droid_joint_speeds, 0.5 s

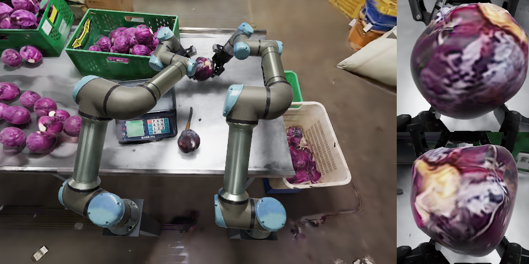R joints 85 -39 50 -94 -59 77, 803 -94 111, -7 53 -85, 99 13 0, 74. L joints 67 -43 62 -125 -113 -123, 784 3 110, 6 -46 -89, -99 -13 0, 74. Camera -118 -44 1032, 48 1 -87, 3 -100 0

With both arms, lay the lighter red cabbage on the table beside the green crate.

[-0.04, 0.12, -0.16, 0.07, -0.01, -0.05, 0.16, -0.03, 0.13, -0.18, 0.04, 0.01, -0.03, 0.15]
